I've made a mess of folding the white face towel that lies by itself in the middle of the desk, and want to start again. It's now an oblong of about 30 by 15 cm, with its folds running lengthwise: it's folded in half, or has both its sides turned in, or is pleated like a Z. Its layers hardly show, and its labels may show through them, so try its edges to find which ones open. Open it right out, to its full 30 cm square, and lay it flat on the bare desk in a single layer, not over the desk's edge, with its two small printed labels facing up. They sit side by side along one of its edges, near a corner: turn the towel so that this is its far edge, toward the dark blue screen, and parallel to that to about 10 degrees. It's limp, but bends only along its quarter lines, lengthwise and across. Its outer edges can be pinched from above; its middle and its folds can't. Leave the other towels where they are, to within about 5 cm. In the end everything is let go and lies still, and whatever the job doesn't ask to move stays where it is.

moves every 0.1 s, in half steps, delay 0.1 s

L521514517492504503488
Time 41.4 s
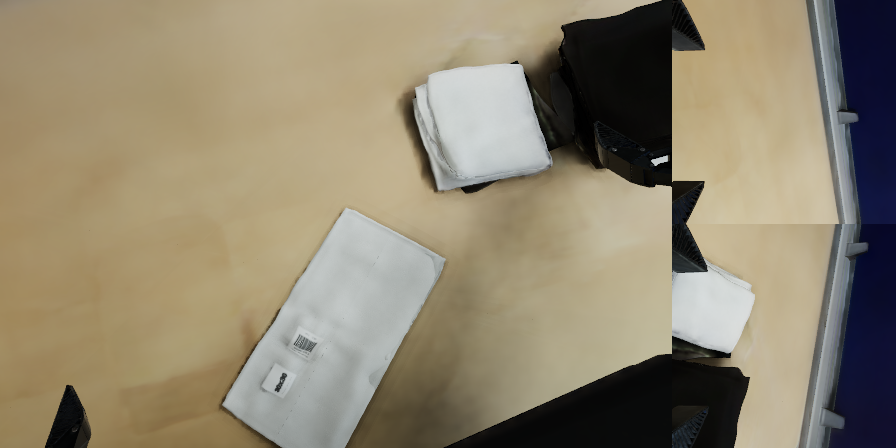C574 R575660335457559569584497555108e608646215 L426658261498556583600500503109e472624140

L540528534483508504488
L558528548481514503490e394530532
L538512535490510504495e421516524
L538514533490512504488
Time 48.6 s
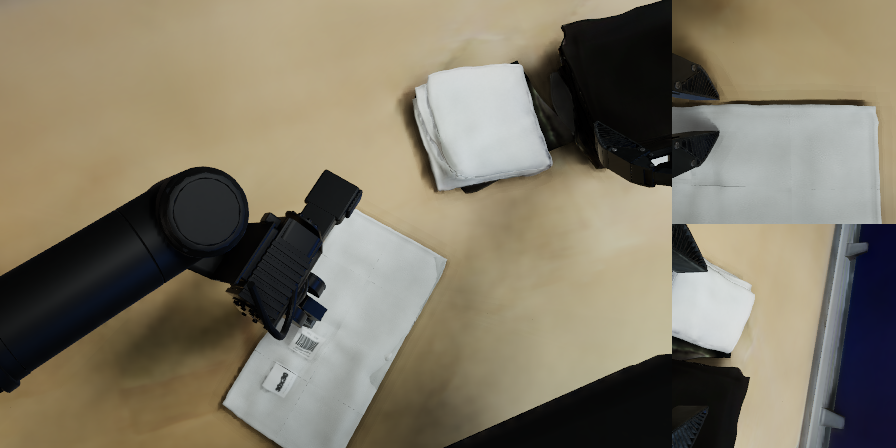C574 R575660335457559569584497555108e608646215 L485712285499600500586501449031e426620248

L500490500501500498469
L497496501501500498469
L497498501500500500479
L497498501500500500493
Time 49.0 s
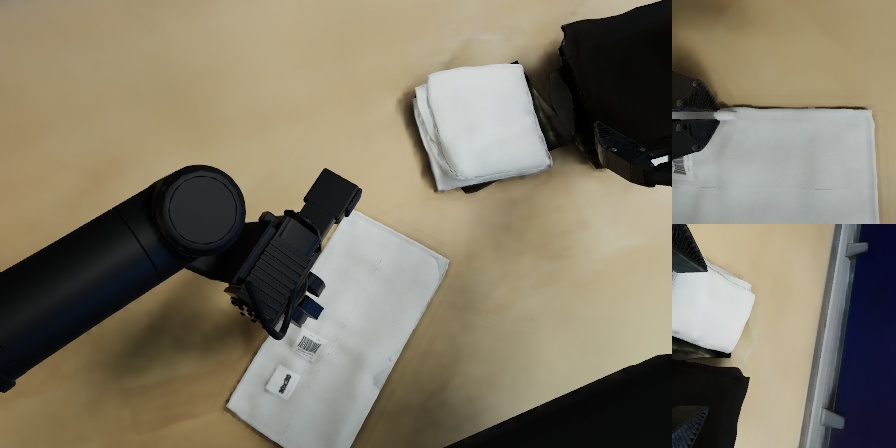C574 R575660335457559569584497555108e608646215 L485711284500600500586500449008e426619248

L497498501500500500493
L497500501500500500493
L503478499
L506458496
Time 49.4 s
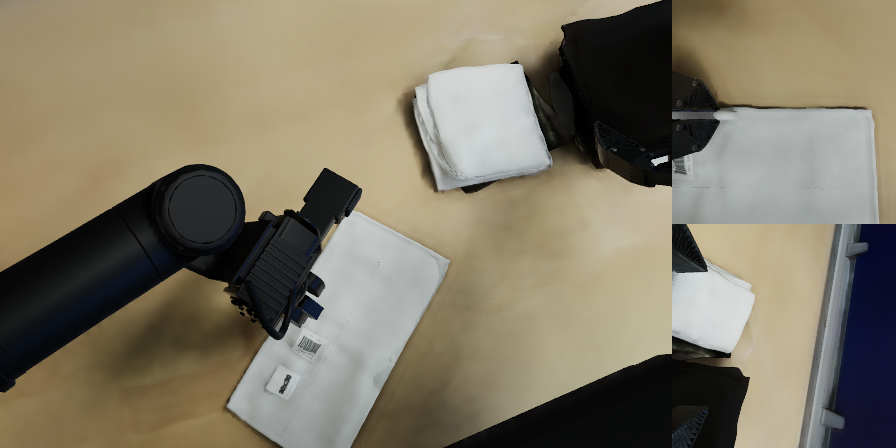C574 R575660335457559569584497555108e608646215 L485710284500600500586500449009e426619249

L519448490
L525448486
L520470489
L506490496
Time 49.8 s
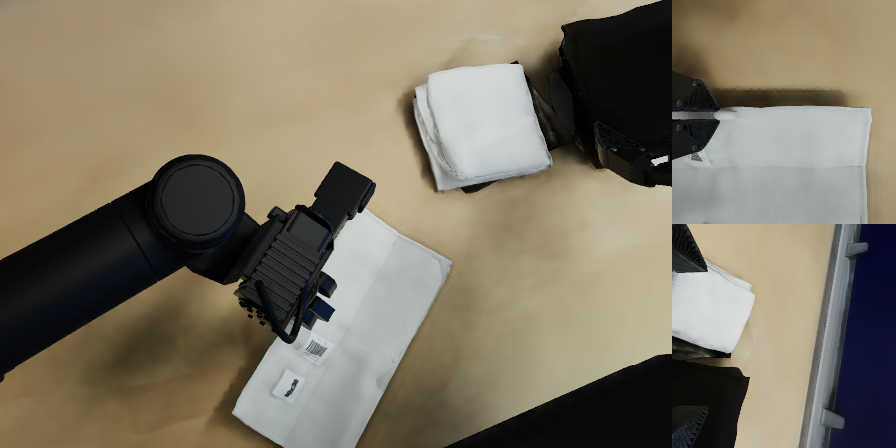C574 R575660335457559569584497555108e608646215 L489701282500600500586500449009e424616249

hold
hold
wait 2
L500500500500516500492
L500500500500534500492
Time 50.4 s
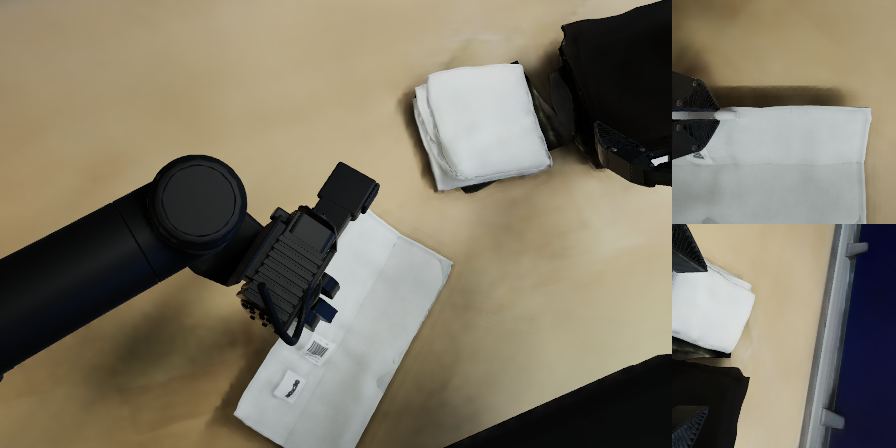C574 R575660335457559569584497555108e608646215 L489700282500600500585500447009e425616250

L503498503502550501492
L502498505502556501492
L504498506500558500492e524488527
L505498504500558500492e514470529
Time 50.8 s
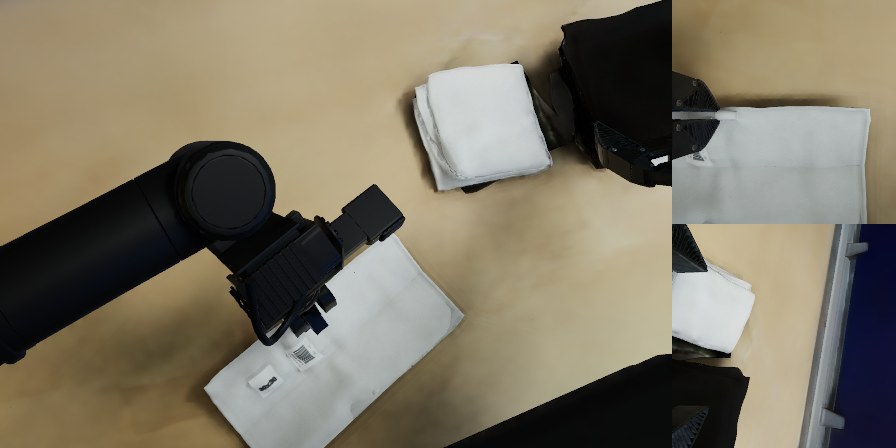C574 R575660335457559569584497555108e608646215 L489701282500600500561500421009e428614254

L503494503502554501492
L502494501502546501492
L513460469500526500492
L520424441502510501493e494450519
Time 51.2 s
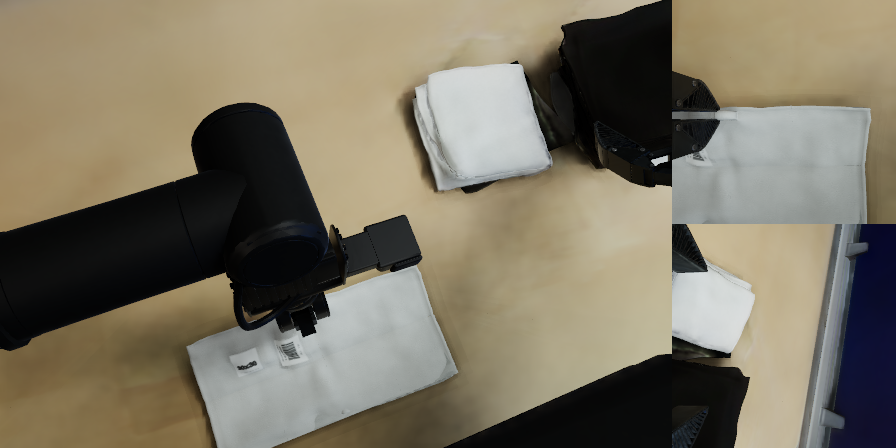C574 R575660335457559569584497555108e608646215 L489700281500600500532500405009e429608259

L520408439e492424525
L516406446
L507402455
L507400462
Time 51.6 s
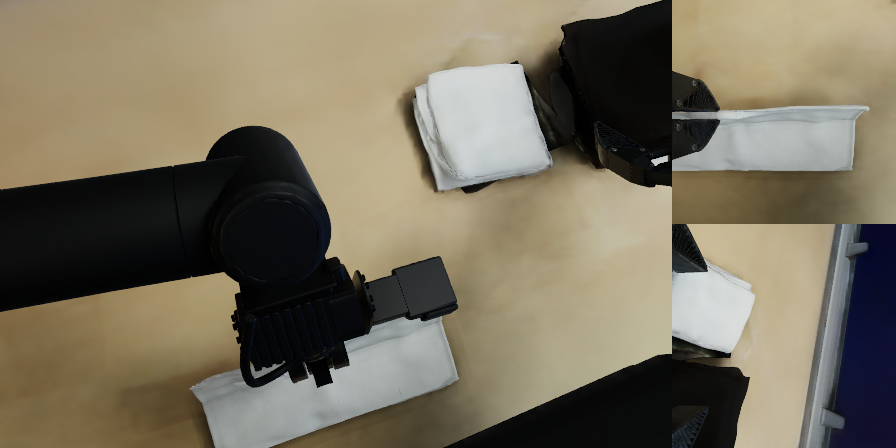C574 R575660335457559569584497555108e608646215 L494682268501600500531499405008e428594262

L501394492e503378510
L495390517e504378500
L484420554
L480458570
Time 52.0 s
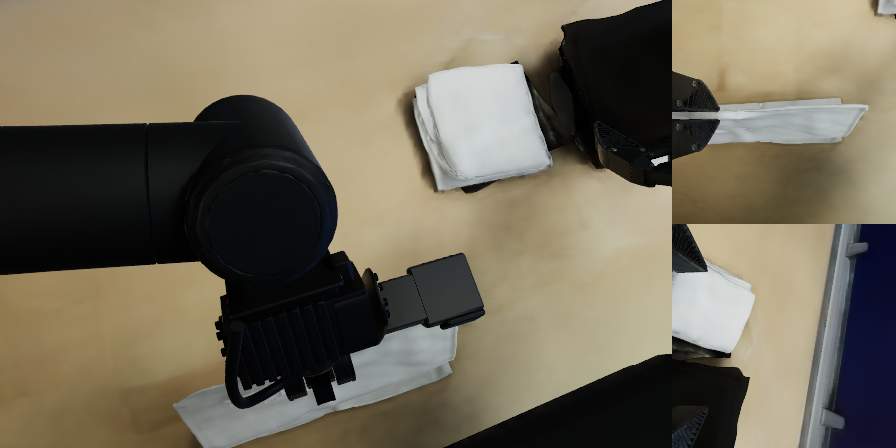C574 R575660335457559569584497555108e608646215 L494662266500600500530500404008e428574263

L480480570
L486504561e503512503
L486528561e504528506
L482538560
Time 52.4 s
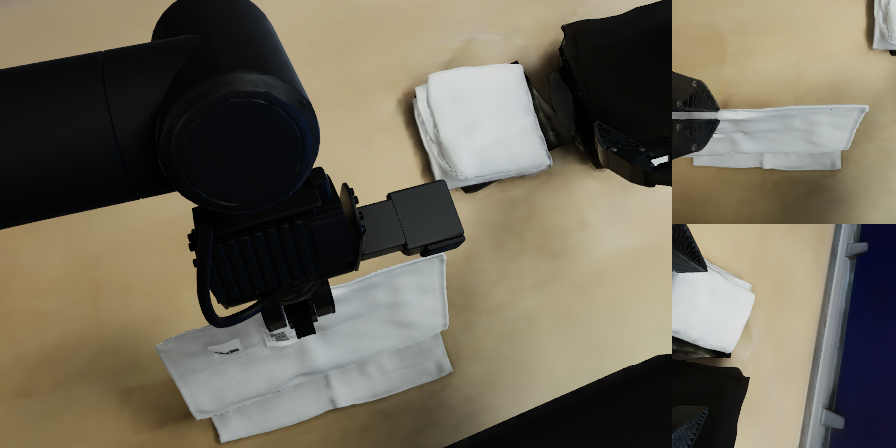C574 R575660335457559569584497555108e608646215 L490659280500600501530501404008e427574263

L493524532
L495528528e505508504
L492542542e505516504
L485550548
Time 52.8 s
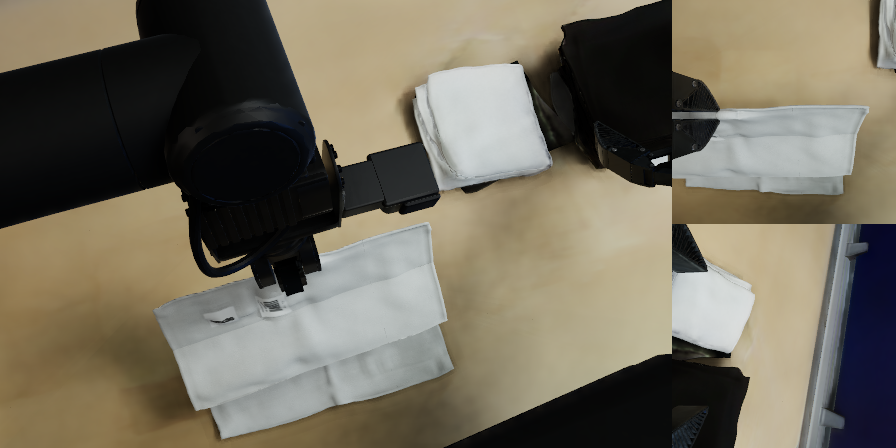C574 R575660335457559569584497555108e608646215 L487666289500600501530501405008e428578264

L494534526
L494536526
L490544541e513480510
L483554547e519474512
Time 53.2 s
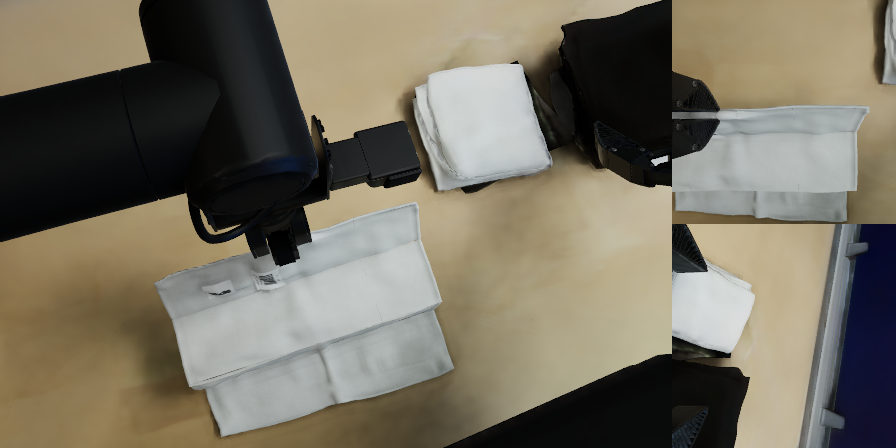C574 R575660335457559569584497555108e608646215 L486674296501600501530501405008e428581264

L479532535
L482532534
L488542545
L482552551
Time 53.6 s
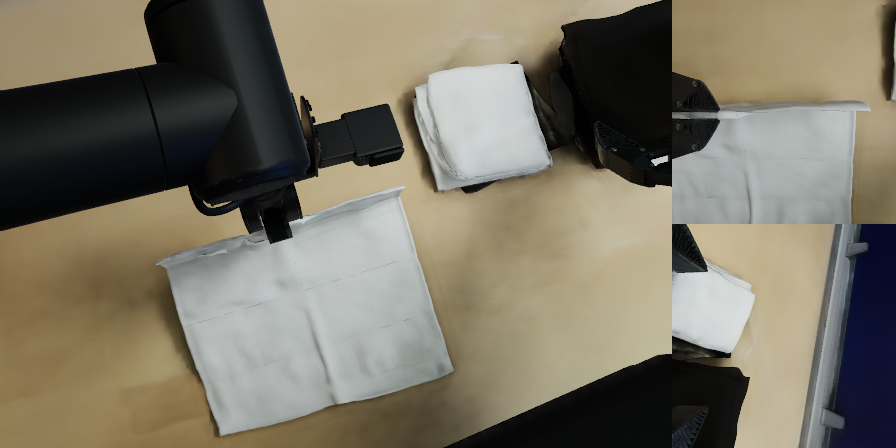C574 R575660335457559569584497555108e608646215 L483681305500600501530501404008e431579266

L488536530
L488536530
L489544543
L482554549
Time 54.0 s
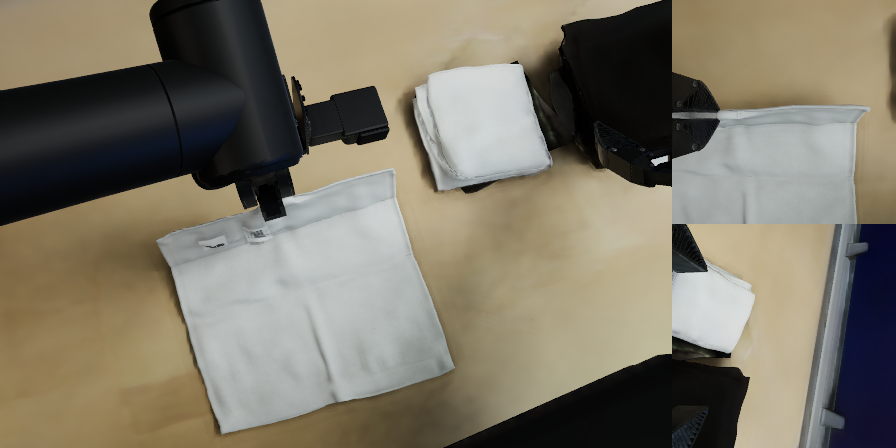C574 R575660335457559569584497555108e608646215 L480689313500600501530501404007e434581268

L488536530
L488536530
L487544542
L483552547e529550508
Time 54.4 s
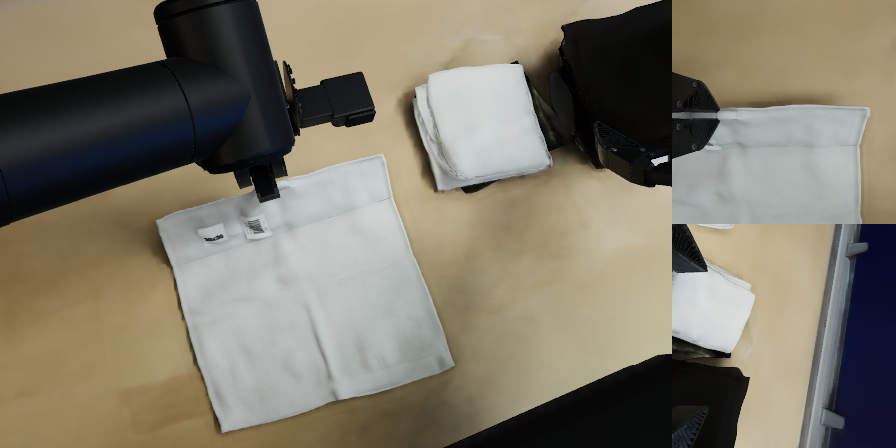C574 R575660335457559569584497555108e608646215 L478697321500600501530501404007e438585269

L488538530e518544503
L497532523
L498526525
L494526526
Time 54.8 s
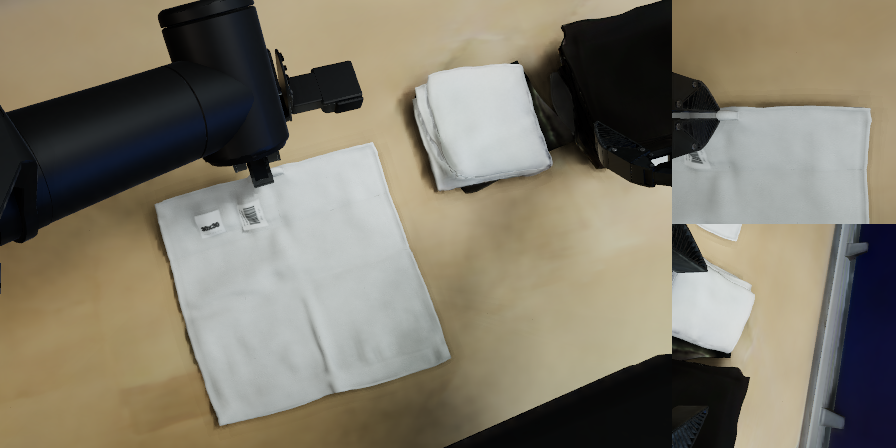C574 R575660335457559569584497555108e608646215 L475704327500600501530501405007e442592270

L492524519
L497518514e513530499
L497514512e510530497
L501514507
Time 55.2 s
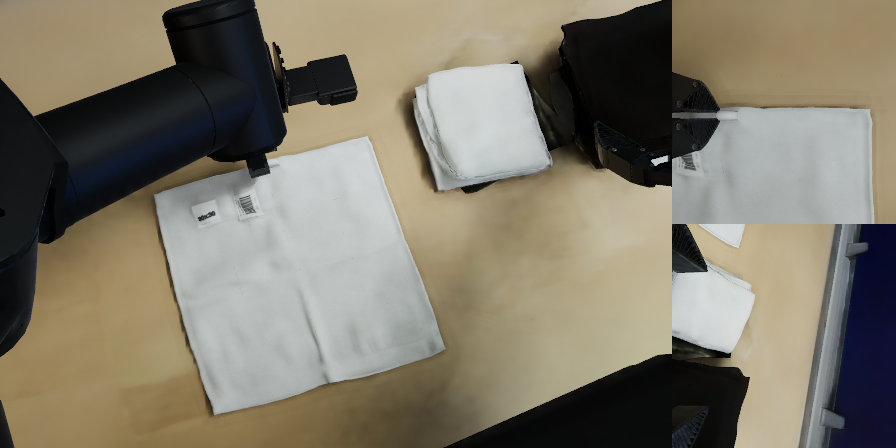C574 R575660335457559569584497555108e608646215 L474708331499600501529501404007e445596271

L499512508
L501510507
L500508506
L500510506
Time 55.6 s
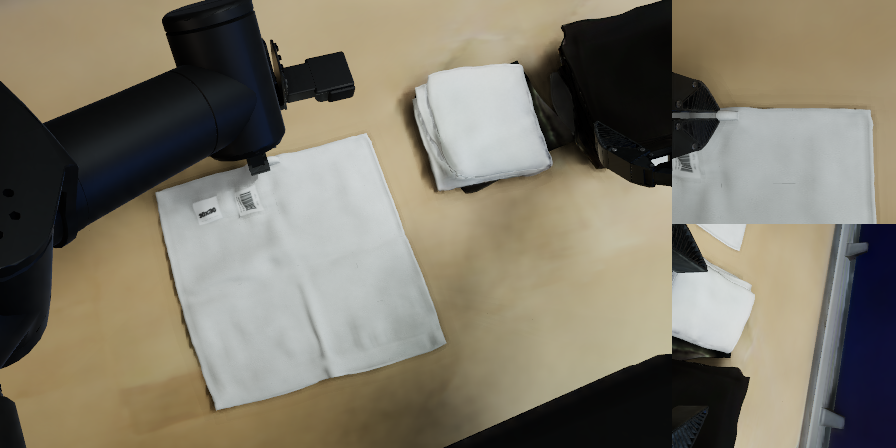C574 R575660335457559569584497555108e608646215 L473710333500600501530501405007e446599271

L500508506e508520497
L501506503e504518495
L503504497
hold
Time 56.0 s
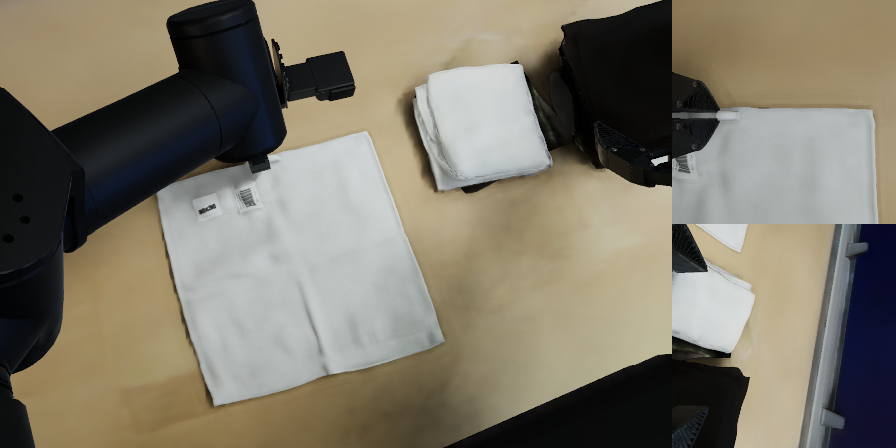C574 R575660335457559569584497555108e608646215 L473711334500600501529501404007e447601270

hold
hold
hold
L500500500500500500524
L500500500500500500524
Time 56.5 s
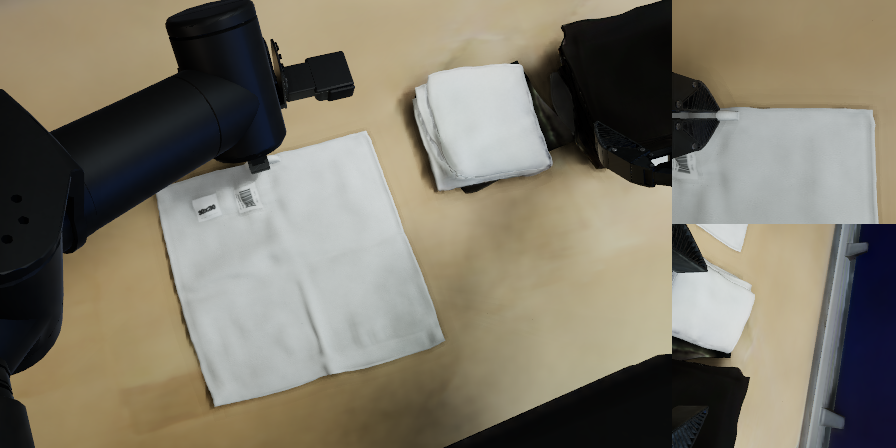C574 R575660335457559569584497555108e608646215 L473711334500600501530501405008e447601270

L500500500500500500520
L500500500500500500508
hold
hold
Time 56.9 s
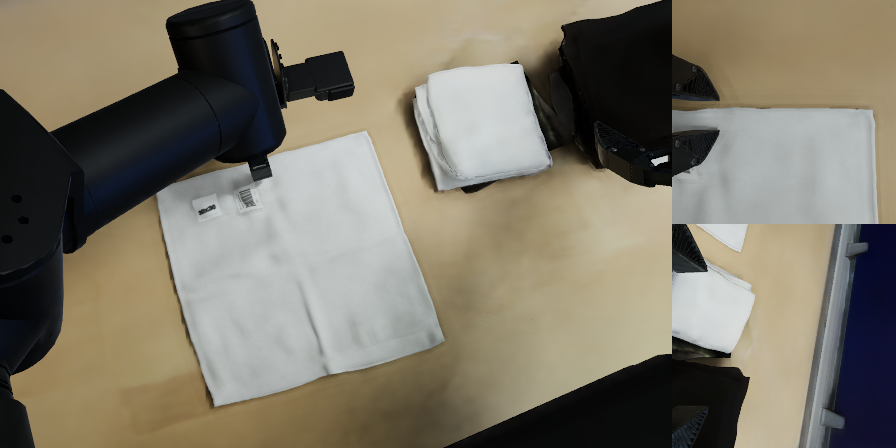C574 R575660335457559569584497555108e608646215 L473711334500600501530501405029e446601270

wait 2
L491456496499500497500
L479412494500500494500
L458390498507498488500
L445396491508500481500
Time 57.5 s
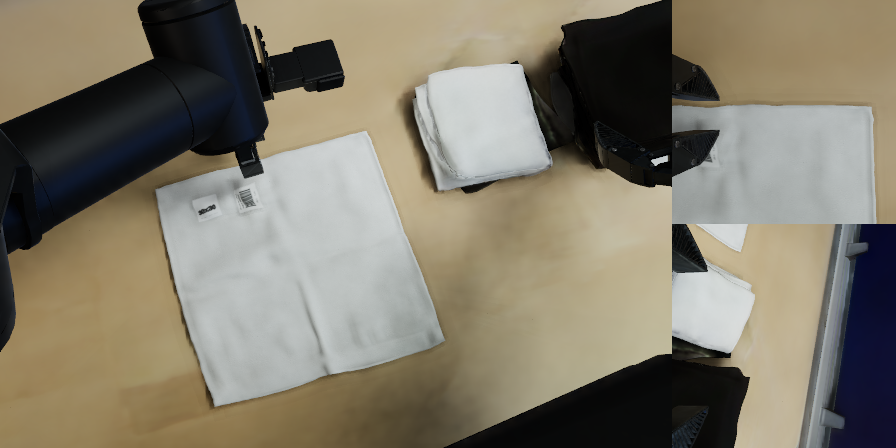C574 R575660335457559569584497555108e608646215 L470701332503600501530500405029e439595268

L433404484508500480500e386458430
L431406483509500478500e392468420
L432410481508500475500
L430410482510500476500
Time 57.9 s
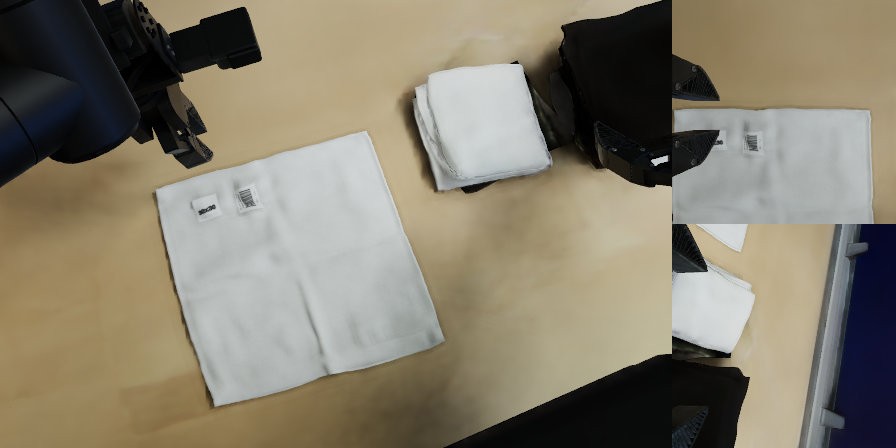C574 R575660335457559569584497555108e608646215 L457682328518598505530499405029e418586255

L455444493507500488500
L486480498
L509498499
L504500500
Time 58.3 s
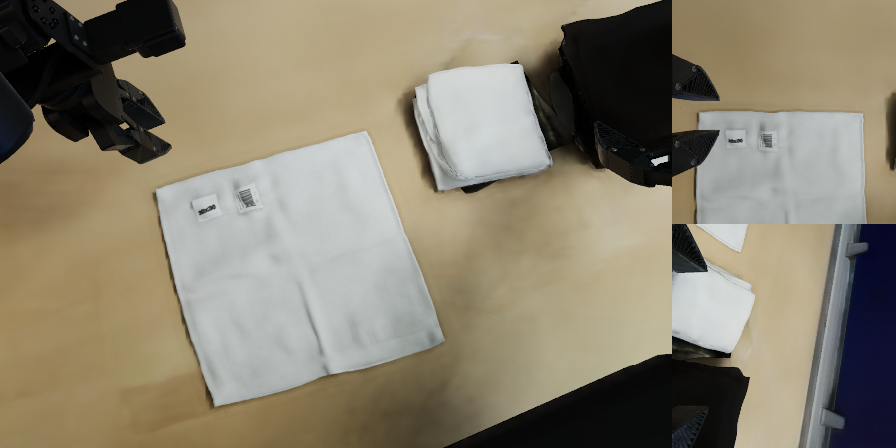C574 R575660335457559569584497555108e608646215 L449673326526596509530500405029e409583246

hold
hold
hold
hold
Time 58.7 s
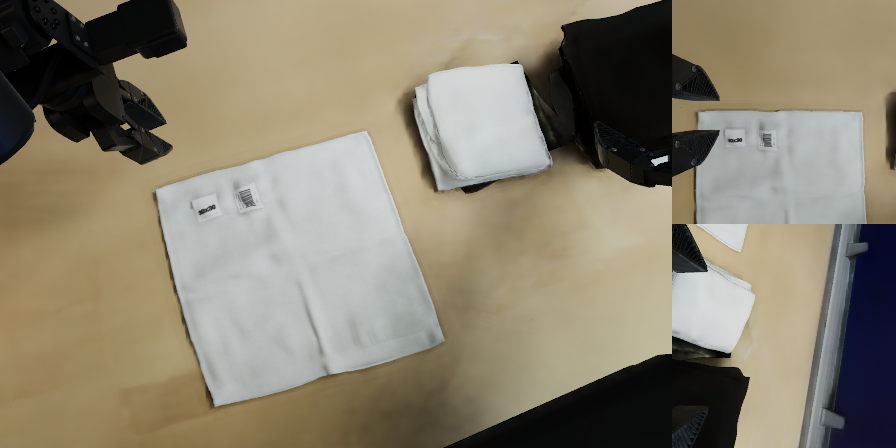C574 R575660335457559569584497555108e608646215 L450674326526596509530500405029e409583246

hold
hold
hold
hold
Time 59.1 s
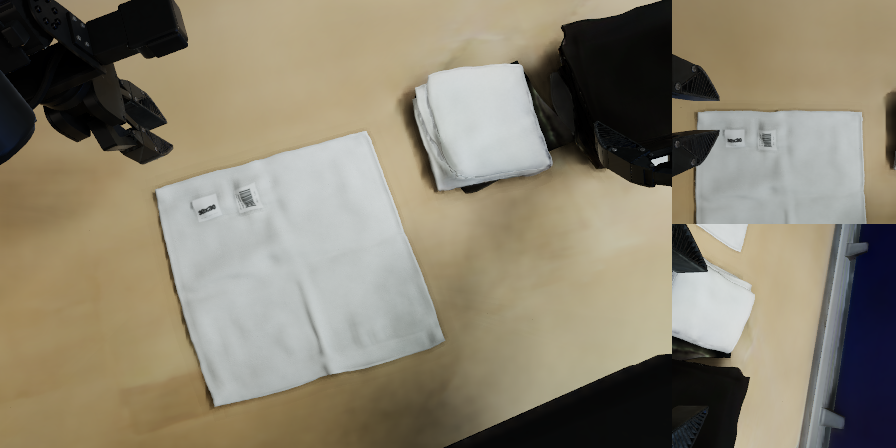C574 R575660335457559569584497555108e608646215 L450674326526596509530501405029e409583246

hold
hold
hold
hold
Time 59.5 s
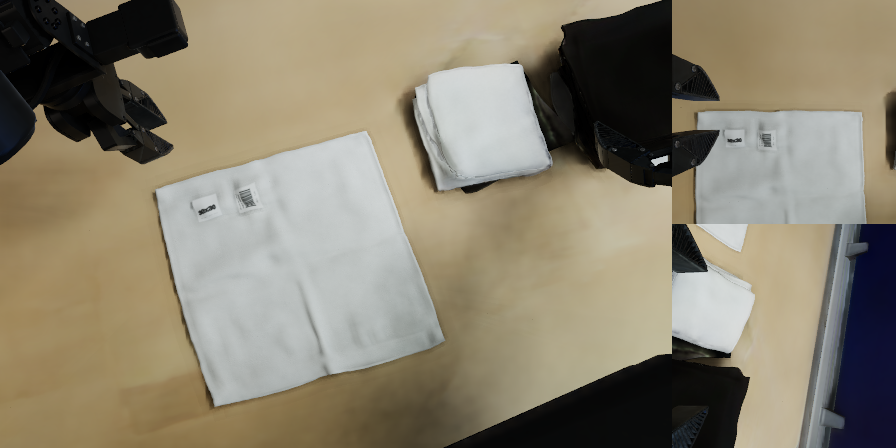C574 R575660335457559569584497555108e608646215 L450673326526596509530501405029e409583246

done
